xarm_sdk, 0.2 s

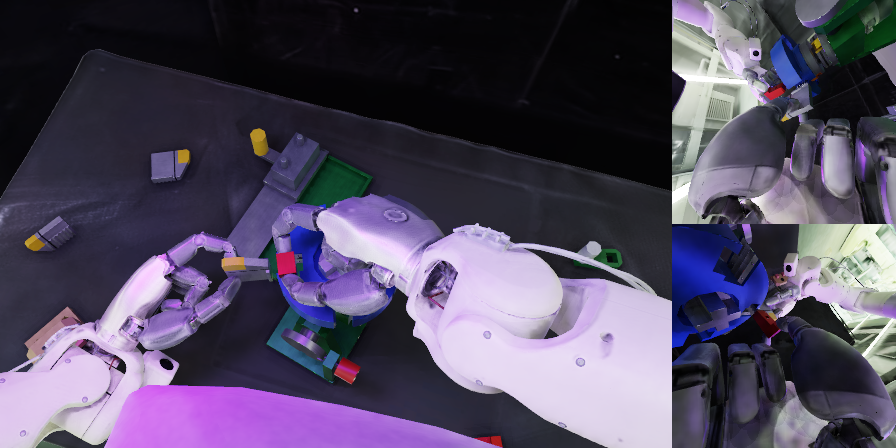R 358 96 250, -23 67 -70, -94 -33 0, 19, tips -42 -80 197, -40 -107 198, -21 -75 99, -2 -79 92, 15 -87 82. L 358 160 189, 36 -93 3, 93 36 -4, 7, tips -40 89 191, -40 104 193, -20 75 102, 0 77 96, 19 83 84. Camera 187 3 796, 38 9 -92, 24 -97 0
right.set_servo_cartesian([357.9, 95.9, 250.5, -179.6, 45.5, -70.5])
right.set_gripper_position(168)
right.move_thumb(-42.0, -80.1, 196.6)
right.move_index(-39.7, -106.5, 197.7)
right.move_middle(-21.0, -75.3, 98.9)
right.move_ring(-2.2, -78.8, 92.5)
right.move_little(14.8, -87.0, 81.6)
left.set_servo_cartesian([357.6, 160.0, 189.2, -58.4, 87.1, -127.1])
left.set_gripper_position(59)
left.move_thumb(-39.7, 89.2, 191.4)
left.move_index(-40.1, 103.7, 192.8)
left.move_middle(-19.7, 74.7, 102.0)
left.move_ring(0.4, 76.5, 95.6)
left.move_little(18.7, 83.1, 84.4)

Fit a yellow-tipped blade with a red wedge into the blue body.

right.set_servo_cartesian([357.9, 96.0, 250.8, -179.7, 45.6, -70.6])
right.set_gripper_position(0)
right.move_thumb(-42.2, -79.9, 196.8)
right.move_index(-39.5, -106.2, 197.6)
right.move_little(14.7, -87.1, 81.6)
left.set_servo_cartesian([357.5, 159.0, 189.6, -54.7, 87.1, -123.5])
left.set_gripper_position(0)
left.move_thumb(-39.8, 89.1, 191.5)
left.move_middle(-19.8, 74.8, 101.9)
left.move_ring(0.3, 76.7, 95.5)
